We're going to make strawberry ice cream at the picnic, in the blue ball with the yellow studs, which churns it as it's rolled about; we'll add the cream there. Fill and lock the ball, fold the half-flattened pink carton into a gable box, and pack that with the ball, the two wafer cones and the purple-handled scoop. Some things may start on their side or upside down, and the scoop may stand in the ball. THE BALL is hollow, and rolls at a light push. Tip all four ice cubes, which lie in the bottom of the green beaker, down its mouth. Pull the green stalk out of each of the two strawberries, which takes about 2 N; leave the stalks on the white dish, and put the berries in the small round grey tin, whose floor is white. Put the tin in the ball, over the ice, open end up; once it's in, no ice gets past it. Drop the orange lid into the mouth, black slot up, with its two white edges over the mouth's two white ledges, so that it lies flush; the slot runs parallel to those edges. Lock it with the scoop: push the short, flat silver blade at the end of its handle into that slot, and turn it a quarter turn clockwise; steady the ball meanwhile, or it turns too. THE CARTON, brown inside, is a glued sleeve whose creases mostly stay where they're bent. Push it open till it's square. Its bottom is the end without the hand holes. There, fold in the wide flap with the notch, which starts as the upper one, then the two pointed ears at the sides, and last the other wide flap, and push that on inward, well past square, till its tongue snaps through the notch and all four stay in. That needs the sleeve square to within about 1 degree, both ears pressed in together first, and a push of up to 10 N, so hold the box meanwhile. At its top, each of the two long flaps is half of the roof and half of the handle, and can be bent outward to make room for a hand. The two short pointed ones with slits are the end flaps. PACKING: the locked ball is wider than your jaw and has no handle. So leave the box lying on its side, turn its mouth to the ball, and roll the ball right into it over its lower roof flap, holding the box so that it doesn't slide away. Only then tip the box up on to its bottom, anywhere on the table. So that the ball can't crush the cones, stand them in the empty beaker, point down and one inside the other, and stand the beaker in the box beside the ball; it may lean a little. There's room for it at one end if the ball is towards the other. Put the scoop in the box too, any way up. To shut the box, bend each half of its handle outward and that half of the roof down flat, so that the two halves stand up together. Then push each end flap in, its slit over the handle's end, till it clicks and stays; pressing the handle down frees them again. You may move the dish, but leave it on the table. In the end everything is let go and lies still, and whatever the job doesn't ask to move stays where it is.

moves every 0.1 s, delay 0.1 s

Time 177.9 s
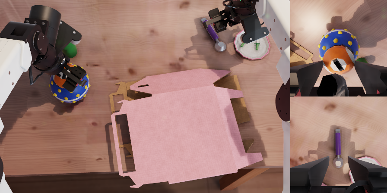C567 R553700385485595528591502541039 L450695342510597520420497559064

L499499499
hold
hold
hold
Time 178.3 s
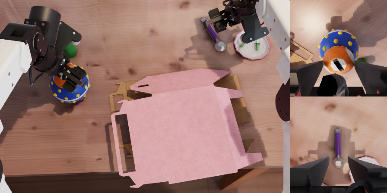C567 R553700385485595528591502541039 L450695342510597520419496559064

hold
hold
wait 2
L500502500
L500504500
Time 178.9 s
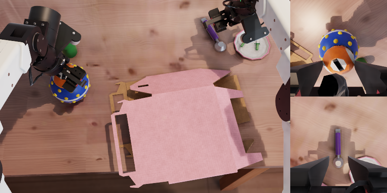C567 R553700385485595528591502541039 L450695342510597521419496559064

L500505501
L500505501
L500504500
L500503499
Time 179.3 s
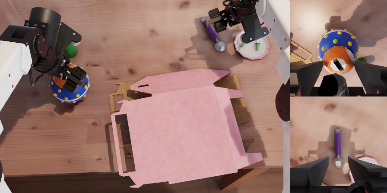C567 R553700385485595528591502541039 L450696342510597522419495559064

L500502499
L500502499
L500502499
L500502499
L500502499
L500502499
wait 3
L500502499498501500490
L500502500497501499490
L500502500496500499490
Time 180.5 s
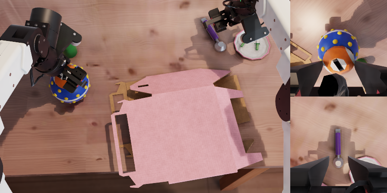C567 R553700385485595528591502541039 L450697342510597521419496559064

L500502499496500499490
L500501499497500500516
L500500499499500500515
L500500499500500499512
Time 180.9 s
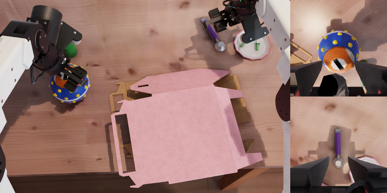C567 R553700385485595528591502541039 L450698342510598517419498559071

hold
hold
L500498502
L500498502
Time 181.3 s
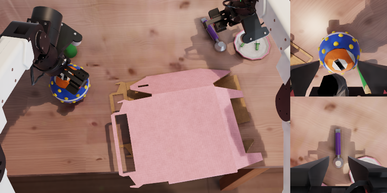C567 R553700385485595528591502541039 L450698342510598516419499559078

L500488501
L501478501
L500482500
L500493498
L500500498
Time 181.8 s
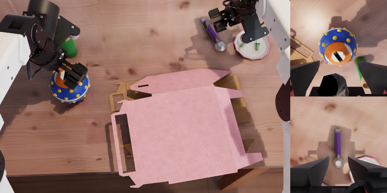C567 R553700385485595528591502541039 L450693343511598518419498558078

hold
hold
R500515500498500500500 L500500499502505495500
R499530501497500499500 L500500499504509490500
R500529501497500499500 L501499502505508491500
